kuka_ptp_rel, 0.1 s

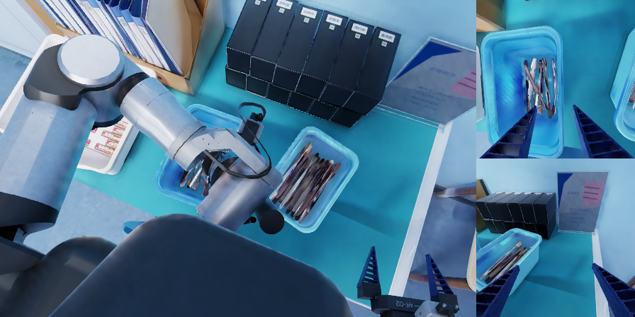R joints 65 -44 -11 -138 5 -15 -47, 240 -314 228, 93 25 -27, 25 -97 -1, 103. L joints -84 33 -81 -121 62 102 -19, 291 67 154, 33 21 -92, 2 -98 -22, 52. Camera 150 -14 884, 22 9 -97, 38 -92 0

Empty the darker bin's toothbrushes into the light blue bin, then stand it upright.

L: PTP_REL {A1 0.10, A2 -0.04, A3 -0.07, A4 0.09, A5 -0.09, A6 -0.11, A7 0.06}
L: GRIP(51.1)
